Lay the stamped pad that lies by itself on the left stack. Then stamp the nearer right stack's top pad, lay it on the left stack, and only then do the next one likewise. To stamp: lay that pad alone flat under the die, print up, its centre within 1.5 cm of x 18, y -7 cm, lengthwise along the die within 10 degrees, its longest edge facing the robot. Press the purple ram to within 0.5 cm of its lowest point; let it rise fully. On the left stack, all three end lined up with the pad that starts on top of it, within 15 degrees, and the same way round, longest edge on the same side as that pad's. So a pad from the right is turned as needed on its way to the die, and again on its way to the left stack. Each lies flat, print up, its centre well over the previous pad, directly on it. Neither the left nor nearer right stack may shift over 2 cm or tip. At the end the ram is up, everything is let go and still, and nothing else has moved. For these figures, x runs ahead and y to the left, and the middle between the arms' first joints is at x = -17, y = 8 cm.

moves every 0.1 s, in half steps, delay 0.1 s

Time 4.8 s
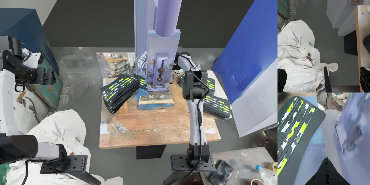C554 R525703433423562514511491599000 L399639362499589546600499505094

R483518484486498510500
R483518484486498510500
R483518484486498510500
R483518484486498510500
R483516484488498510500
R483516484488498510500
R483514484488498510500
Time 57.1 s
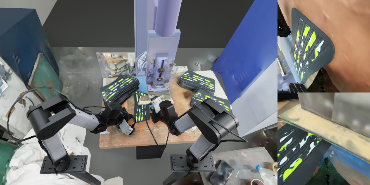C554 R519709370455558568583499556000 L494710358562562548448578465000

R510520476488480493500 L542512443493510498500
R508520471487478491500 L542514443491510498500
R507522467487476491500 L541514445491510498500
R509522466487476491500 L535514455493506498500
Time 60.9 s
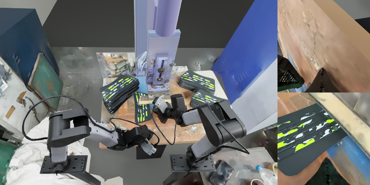C554 R522709365435563543552495585000 L521711334563562546449578464000

R504520462483492499500 L499508496
R504520462483492499500 L499508496
R504520462485492500500 L499508496
R504520462485492500500 L499508496
R504520462485492500500 L497508497
R504520462485492500500 L497508497
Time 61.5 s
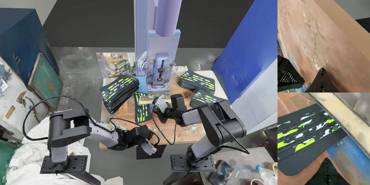C554 R522709365435563543552495585000 L522711334563562547450579464000

R504520462485492500500 L495508497
R506520463485492498500 L496508499
R507520467487494497500 L495508497
R507520473487496497500 L495508497
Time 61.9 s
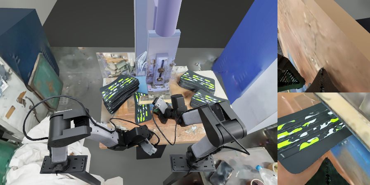C554 R522709364434563540549497587000 L522711334563562547450579464000

R506520478489498497500 L495508497
R506520478489500497500 L495508497
R507520479491500496500 L495508497
R507520479489500497500 L498492499
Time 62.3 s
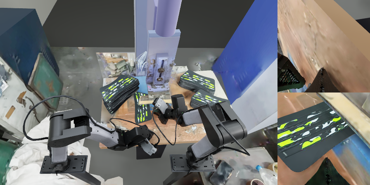C554 R522709363433563539549498587000 L522711334563562547450579464000

R507520479489500497500 L500476500500500500500
R507520479489504497500 L494472502
R507520479489508497500 L491466505
R506520484489514499500 L466462518
R509520489489522499500 L442460531500502500500
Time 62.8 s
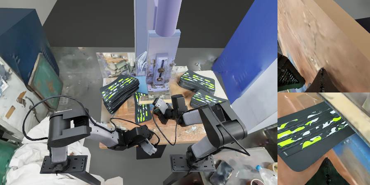C554 R522710363433563540550499587000 L521711333562563546448577464000

R507520496491526498500 L424458542
R508520500491526496500 L421458551503504495500
R509518502491526496500 L432456546504508493500
R509518504491526496500 L439454542506510490500
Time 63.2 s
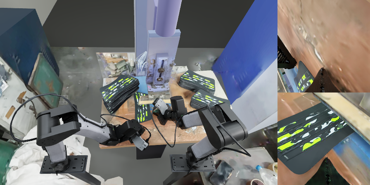C554 R522710363435563544556501583000 L507711340559567546447574460000

R512518505493528496500 L440452544507512490500
R512518505493528496500 L447452542509512489500
R514518506495530495500 L452450544509512489500
R516518506495534495500 L460452544509514489500
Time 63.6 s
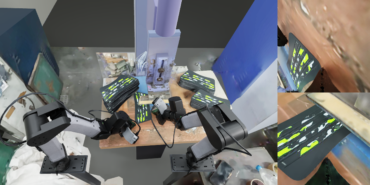C554 R521710364438563547562502579000 L496710347558568545446573458000

R516518506495530495500 L479456543509514487500
R518518503495526495500 L494464537509514489500
R519518501495520495500 L508474529511514489500
R519520501495516495500 L512484530511512489500
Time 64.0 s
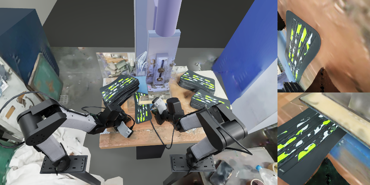C554 R521710365442563552568502573000 L491710353559568543446573459000

R518518499494514493500 L516488529511510489500
R518520499496514493500 L516488527512508490500
R518520499496514493500 L511492518509506493500
R518518499496512493500 L506498513507504496500
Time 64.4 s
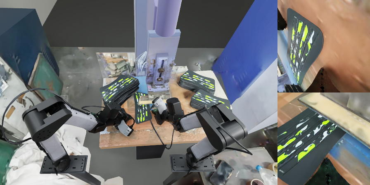C554 R521710365442562552569503572000 L493711356563565543447576462000

R518520499496512493500 L502502508506504498500
R518520499496512493500 L500506506
R518518499496512493500 L497508505
R518520499496512493500 L496510501
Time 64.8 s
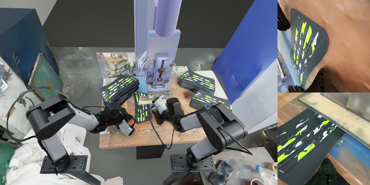C554 R521710365442562552569503572000 L494711357564562544449578464000

R516520500496512493500 L496510499
R515518500496512493500 L496510499
R512518499496512493500 L499510498
R508518500496512493500 L502508499
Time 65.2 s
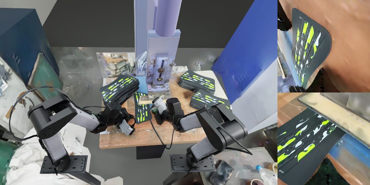C554 R521710365442562553569503572000 L495711358565561545450579465000

R504518499496512493500 L504510501497502505500
R499518496495510495500 L508510498497502505500
R499518496495510495500 L505508496498502507500
R495518495495508495500 L509508495498502507500
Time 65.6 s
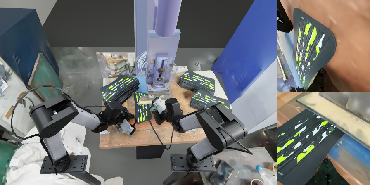C554 R521710365444563554571501571000 L496711359565561545450579465000

R488518495495506495500 L515508496497502505500
R486518494493504498500 L517508495
R488518493493502498500 L517508495
R487518491492500500500 L517508493
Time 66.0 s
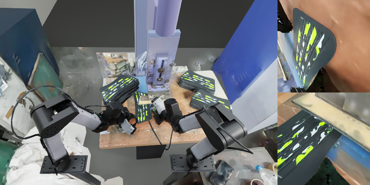C554 R521710366448563557573499568000 L496711359564561546450579465000

R485518490492500500500 L515508494497504503500
R484518488492498500500 L515508494497504503500
R484518488492498500500 L515508494497504503500
R484518488490498501500 L514508492497504503500
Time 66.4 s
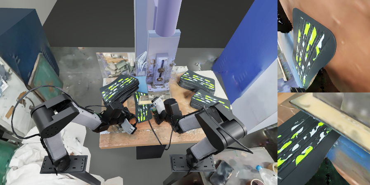C554 R521710366449563558574498567000 L496711359564561546450579465000

R484518486490496501500 L514508492497504503500
R484518486490496501500 L512508492497506503500
R484518486490496501500 L512508490494506502500
R484518486490496501500 L512508490494506502500
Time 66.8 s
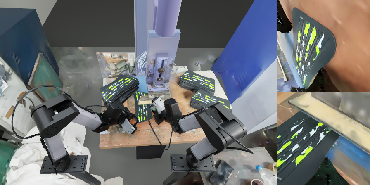C554 R521710367449563559575498567000 L497711359563561547450579465000

R486518481490494501500 L517508485494506502500
R492520479490492501500 L521508480494506502500
R495520474490492501500 L525508472495506504500
R498520471487490499500 L530506465494508502500
R499520467487488499500 L533506455494510502500
R501520465487484499500 L539508446492512500500
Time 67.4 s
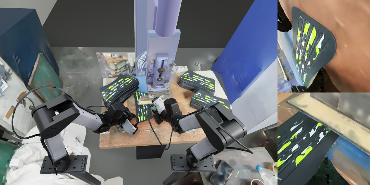C554 R522710367449563559575498567000 L497711359560562551449579465000

R501520460487482499500 L544508436491514498500
R501520458487480499500 L546508427489516497500
R498520455487480497500 L548508425489518497500
R495520454487478497500 L547510423487520497500
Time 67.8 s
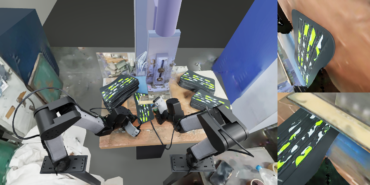C554 R524709366448564557572498569000 L500710356559561554450579465000

R493520452487478499500 L547510423485520498500
R496520455487478499500 L539512431487516499500
R498520457489480497500 L528512444488510501500
R501520460489480497500 L523510450490506501500
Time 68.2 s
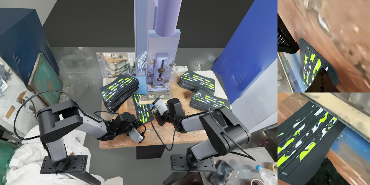C554 R522710363444564551567499574000 L507710348563560549450580467000

R501520460489480497500 L523510448490504503500
R504520462489480497500 L522510450492504502500
R504520463490480494500 L521510455493502504500
R504520463490480494500 L520508461495500504500
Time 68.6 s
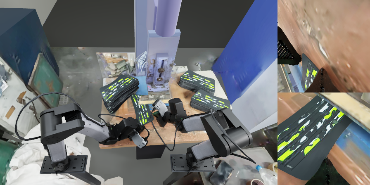C554 R522710360439565546560500580000 L511710341564561547450579466000

R505520465490482494500 L518506468495498504500
R505520467490484494500 L514506475495498504500
R507520471488486495500 L509506481497496505500
R506518476488490495500 L503506489
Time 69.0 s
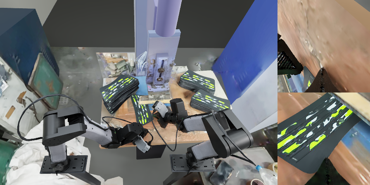C554 R522710358436565541553499585000 L515711336564561546450579465000

R506518476488490495500 L503506489
R506518478488490495500 L505506488
R506518478488490495500 L506506486
R506518478488490493500 L508506485
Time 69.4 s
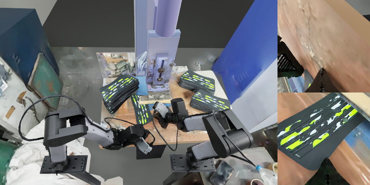C554 R522710357434565538549499587000 L517711335564561547450579465000

R507518479488494493500 L505506488
R507520479488496495500 L500506492
R507518481488498495500 L496506495
R507518481488498495500 L495506495
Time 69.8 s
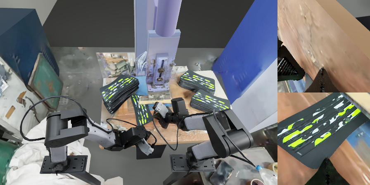C554 R522710357433565537547499588000 L518711334563561547450579464000

R507518481488498495500 L496506495
R507518481488500495500 L495506495
R508518483488500495500 L495506495
R508518483488500495500 L495506495
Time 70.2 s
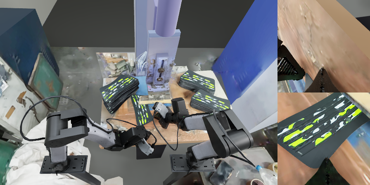C554 R522710357433565536547499588000 L518711334563561547450579464000

R506518484488500495500 L495506495
R506518484488500495500 L496506495
R508518483488500495500 L496506495
R508518483488500495500 L495506495
R506518484488500495500 L495506495
R506518484488500495500 L495506495
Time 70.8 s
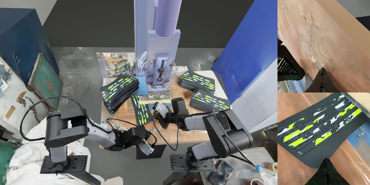C554 R522710357433565536547499588000 L518711334563561548450579464000

R508518483488500495500 L495506495
R508518483488500495500 L495506495
R506518484488500495500 L495506495
R506518484488500495500 L495506495
R508518483488500495500 L496504495
R508518483488500495500 L497504497
R508518483488500495500 L497504497
R506518484488500495500 L496504495
R506518484488500495500 L496504495
R506518484488500495500 L497504497
R506518484488500495500 L497504497
R509500487488500495500 L497486497
R510484493488500495500 L499470498
R510474499491502496500 L496460501493492496514
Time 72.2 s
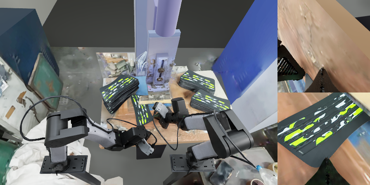C554 R523710356434567534547501589000 L518711334563562547450579464000

R505464511 L495452504490484488506
R498464523499516502514 L490448507486472479505
R496466530497530505509 L487444512484464471500
R493470533496544507512 L484434519484456463505
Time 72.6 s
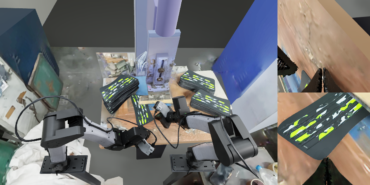C554 R524707355436570533551506586011 L516710333559566547453575453006

R492474538494552508500 L478428527484452459500
R491476542494558510511 L472424533485448454506
R493476548496562509508 L468422534485446454505
R494474552499564511511 L466424536487446452506
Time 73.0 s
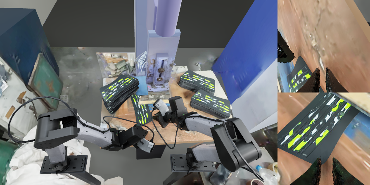C554 R523707356444573539567513573022 L511707334555565552473573437013

R493470556501566512508 L463426539487446452500
R490482563507554510505 L459430540487444454506
R486494570511542511500 L460432542487444454500
R487490566513530511500 L462432544487444452505
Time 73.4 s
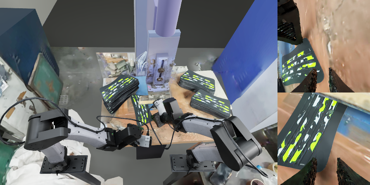C554 R522709357452575545580517558029 L507704335552564557494569428019

R490480553515520508500 L460438544487444454500
R500500500500500500500 L500500500500500500500
R500500500 L500500500500500500500
R505498495 L504498501
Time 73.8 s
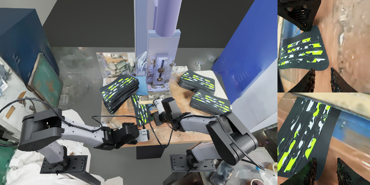C554 R522709359453575547582517555029 L502704337547565560511563423022

R503498495 L507478509504500493500
L513470509505500488500
L515468510504500486500
L515468510504500486500
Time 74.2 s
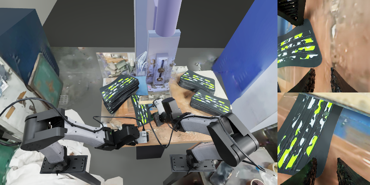C554 R522709358453575546581517556029 L501706336545567559508563423022

L515468510506500486500
L515466510506498486500
L515466510506498486500
R501490504504504501500 L511460511502486479508
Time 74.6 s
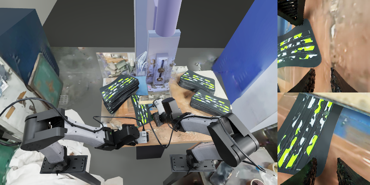C554 R522709358453576545581517556029 L501706336545567559507563422022

R501480504506506500500 L510454514498474469508
R499474504509508502500 L507448517494462462500
R500472508509510504500 L506440523495454458500
R499480511509512502500 L507434527496450455500
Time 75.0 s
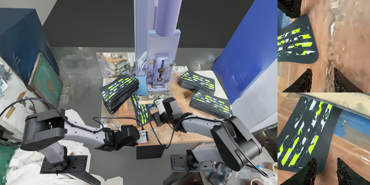C554 R522707358453575547581517556029 L500707335542569559517558420030

R499488511509512502500 L510428530495448454500
R496492516509512502500 L508430535495446452500
R496492522509512504500 L506432536495446452500
R492488531512512505500 L506434536497446451500
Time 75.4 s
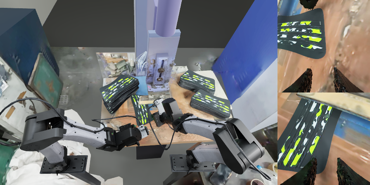C554 R523706357454574549583515554029 L499705337536568564544548424030

R488486539512512505500 L506436538497446453500
R486486539514512504500 L505440540497446453500
R485482542514512506500 L505444542496446455500
R483478544517510508500 L502452545496446455500
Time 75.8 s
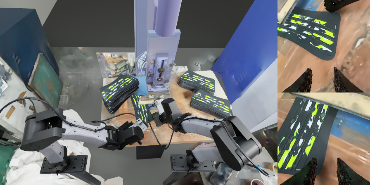C554 R523708359456575550584514552029 L499702339532567567566535434030

R483478542515510508500 L500458546495446458500
R484480540515508508500 L497464549495446460500
R486482539515508508500 L497464551496444462500
R485480537515508508500 L499464550496444462500
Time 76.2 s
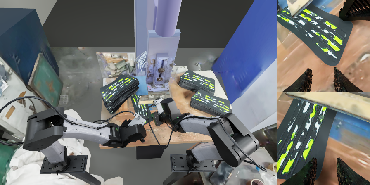C554 R522709360456574551584514552029 L499701342526568568584520449030

R487478535515508508500 L499464550496444462500
R488478532512508507500 L496466553496446462500
R490478530512508507500 L495470555496448464500
R490480530512508507500 L496478559499452467500
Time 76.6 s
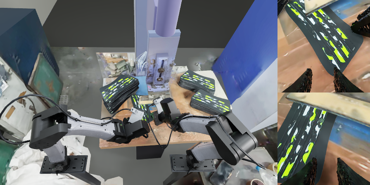C554 R522709361456574551584514552029 L498701346519570569595505469030

R489480528512508507500 L500486560500458469500
R492480529512508507500 L500486554501468475500
R491482527510508506500 L503486549502474477500
R493482527510508506500 L510482543504478478500
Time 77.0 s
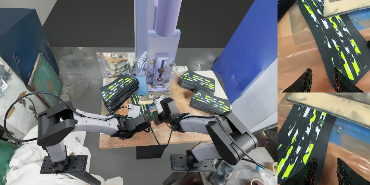C554 R522708361456573552584514552029 L497703352512572569599497486030

R490482525510508506500 L515482537504482478500
R493482527510508506500 L513482534505486480500
R491482527510508506500 L515482533505488482500
R493482527510508506500 L518482534508492483500
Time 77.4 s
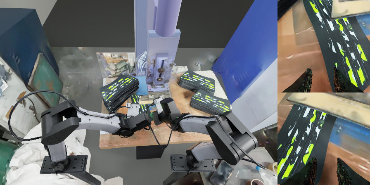C554 R522708361456573552584514552029 L496705353510573568599494491030

R490482525510508506500 L522484533510494485500
R490482525510508506500 L521478531510494483500
R490482525510508506500 L523472531510496483500
R493482527510508506500 L521468531512496482500
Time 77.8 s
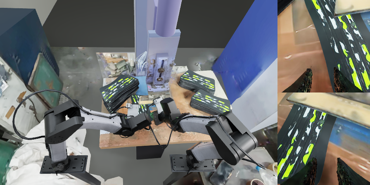C554 R522708361456573552584514552029 L496708354509574567600495492030

R493482527510508506500 L521466530512496482500
R492482525510506506500 L520468528510496485500
R492482523510506506500 L518468528510496485500
R492482523510506506500 L518468528510496485500
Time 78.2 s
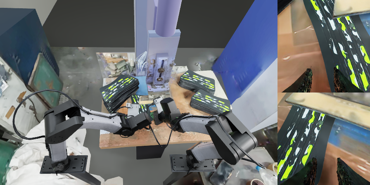C554 R522708361456573553585514551029 L497708354510573567600493493030

R492484523508506506500 L516468529511496487500
R491484521507504504500 L516468529511496487500
R491484521507504504500 L516468529511496487500
R491484521507504504500 L516468529511496487500
R491484521507504504500 L516468529511496487500
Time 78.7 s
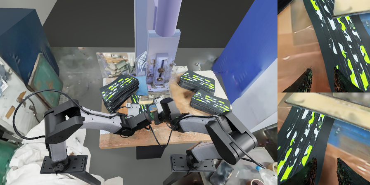C554 R522708361456573553585514551029 L497708354510573567599493493030

R491484521507504504500 L517470524511496487500
R491484521507504504500 L516472519509498489500
R491484521507504504500 L511478511507498494500
R491482521510504506500 L505482509507498496500
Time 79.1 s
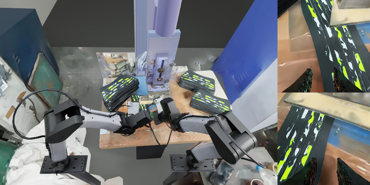C554 R522709362456573553585514551029 L498706357512572569599489494030

R491482519510504506500 L504484507505498496500
R494486514507502504500 L500486506506498498500
R496490507 L500488506
R495492505 L500486506
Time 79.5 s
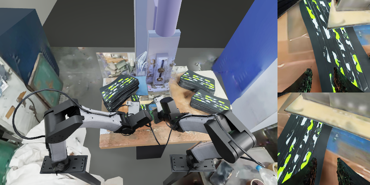C554 R521707364456570556585514550029 L499705357513571569599488494030

R497494505 L500486506
R497494505 L500486506
R497494505 L500486506
R497494505 L500486506
R497494505 L500488506
R497494503 L502488506
R497496503 L501490504
